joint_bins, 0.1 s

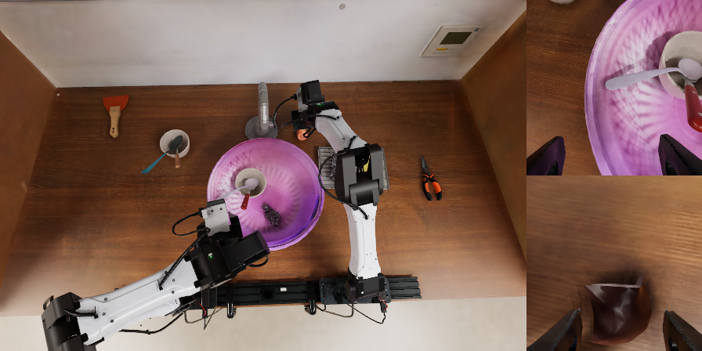R joints 11 143 116 -35 0 0, 579 -141 25, 45 8 -89, 18 -98 0, 47. L joints -66 61 44 -59 -47 -73, 192 129 168, 72 17 -68, 22 -97 -1, 57. Camera 28 25 915, 36 -2 -93, -3 -100 1

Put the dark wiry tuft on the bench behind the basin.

127 123 117 134 128 127 178 129 133 132 127 133 126 151
